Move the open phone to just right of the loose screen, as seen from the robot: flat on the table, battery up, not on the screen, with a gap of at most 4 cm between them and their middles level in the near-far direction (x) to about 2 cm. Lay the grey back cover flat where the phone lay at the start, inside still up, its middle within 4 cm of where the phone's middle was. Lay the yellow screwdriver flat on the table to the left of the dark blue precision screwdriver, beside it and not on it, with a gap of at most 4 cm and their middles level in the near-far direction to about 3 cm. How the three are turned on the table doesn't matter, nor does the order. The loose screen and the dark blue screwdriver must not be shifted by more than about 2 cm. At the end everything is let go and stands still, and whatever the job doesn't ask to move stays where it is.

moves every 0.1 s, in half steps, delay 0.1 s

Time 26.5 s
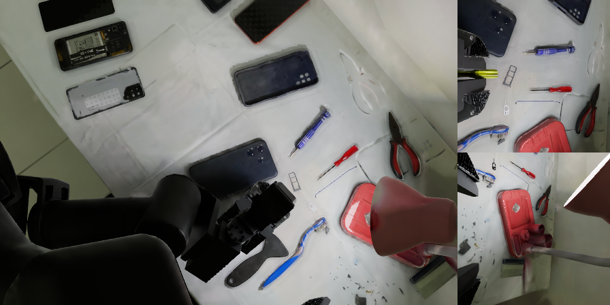C581 R555719216556555562573501432082e460653122 L525738269544581539566500425012e416684254

L545494631503490500490
L548494625501490499490e554502583
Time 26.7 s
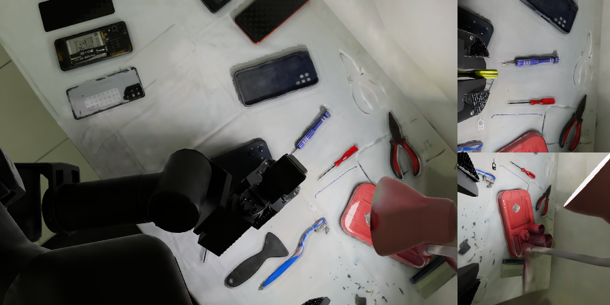C581 R555719216556555562573501432082e460653122 L531737284542581541569500428012e422685261

L543496616499490499490e549496589
L540496616503492500490
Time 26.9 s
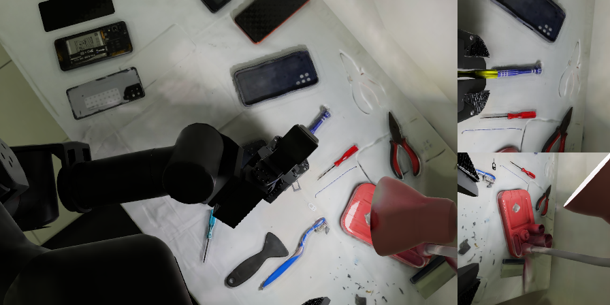C581 R555719216556555562573501432082e460653122 L535737295541581541571500430012e427685268

L537500596501494499490
L530504582501494499490
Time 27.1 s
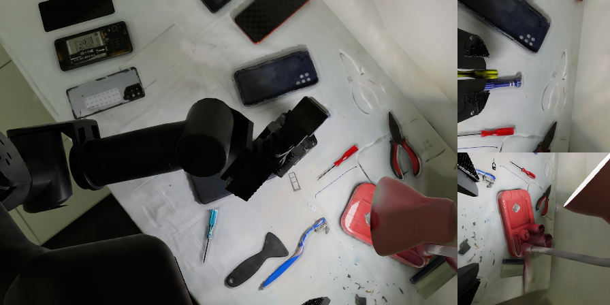C581 R555719216556555562573501432082e460653122 L539737305541581542573500431012e431684274

L521520563500494500490e523488549
L517534546e516488545
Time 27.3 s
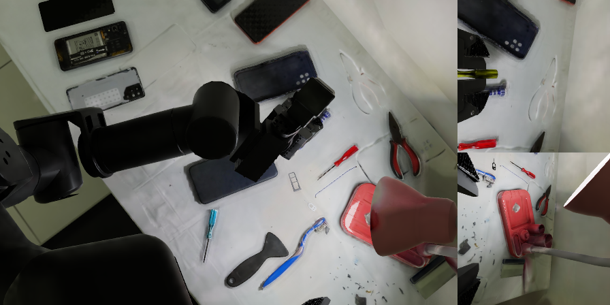C581 R555719216556555562573501432082e460653122 L541738310540581543574499433012e434683277

L508540524
L503538508
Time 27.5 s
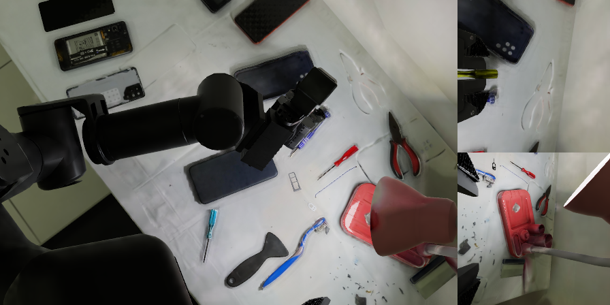C581 R555719216556555562573501432082e460653122 L542743314539581543575499433012e435682281

L500528500
L500518500
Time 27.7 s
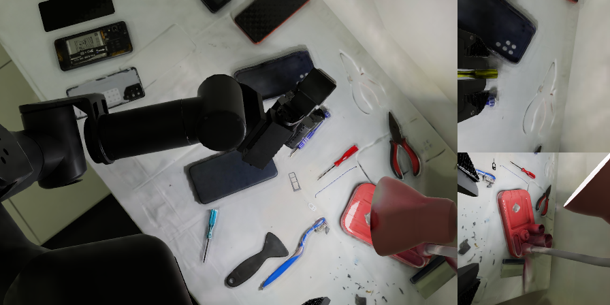C581 R555719216556555562573501432082e460653122 L542746314539581543575499433012e435682281

L501508499e499496516
Le499496516
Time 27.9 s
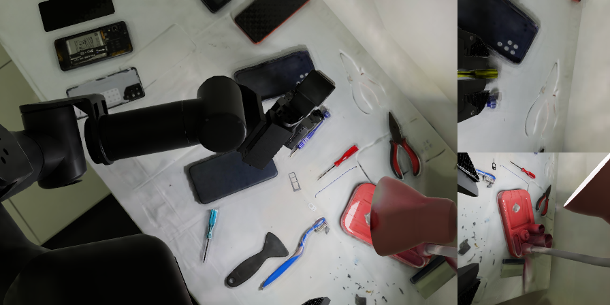C581 R555719216556555562573501432082e460653122 L542747314539581543575499434012e435682282

hold
hold
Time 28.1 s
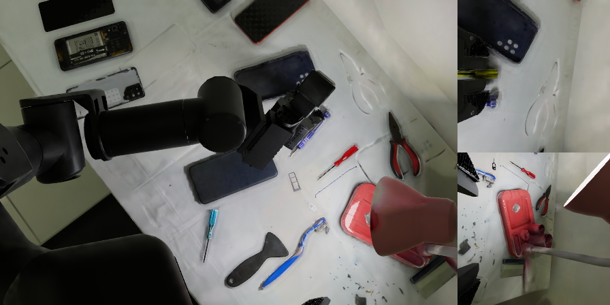C581 R555719216556555562573501432082e460653122 L542747314540581544574500433012e435681283

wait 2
L499502501500498500514
L500500500500498500509
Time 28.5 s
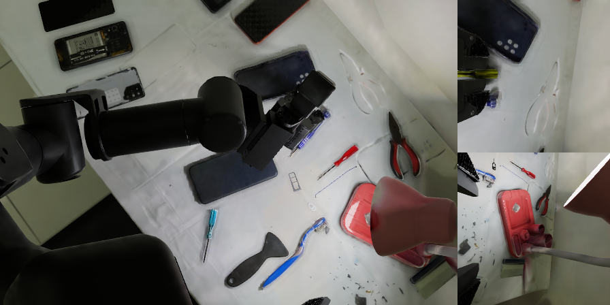C581 R555719216556555562573501432082e460653122 L542747314539581544575500433013e435681283

L500500500500500500506
hold
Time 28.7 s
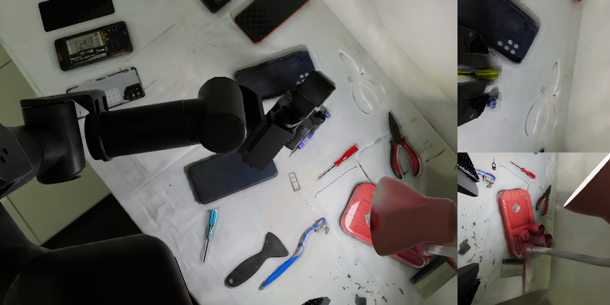C581 R555719216556555562573501432082e460653122 L542747314539581544575500434019e435681283

L500486500e497494519
L500472500e495492523
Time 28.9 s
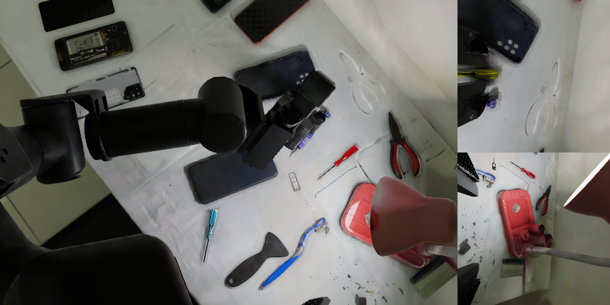C581 R555719216556555562573501432082e460653122 L542747314539581544575500434020e435681283

L495440509505508494500
L488416513509518490500
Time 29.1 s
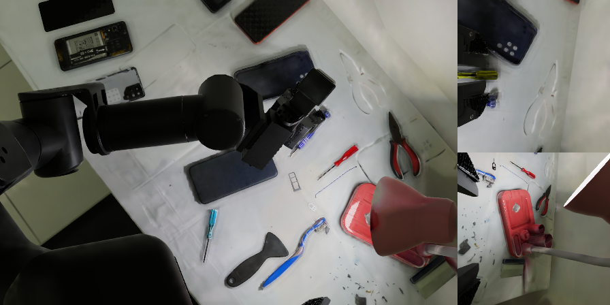C581 R555719216556555562573501432082e460653122 L542743314540581544574499433020e433680286

L461432527512524490500
L446452538512526487500
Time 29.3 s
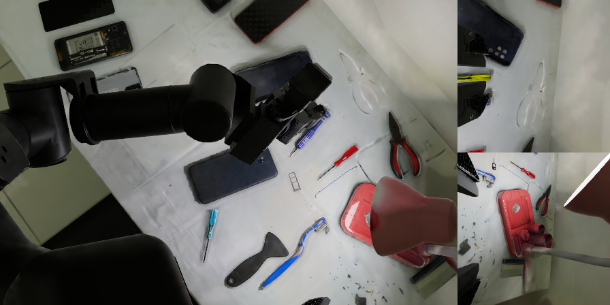C581 R555719216556555562573501432082e460653122 L540733317549576543567499426020e425678292

L449478532510518493500
L463488523507510495500
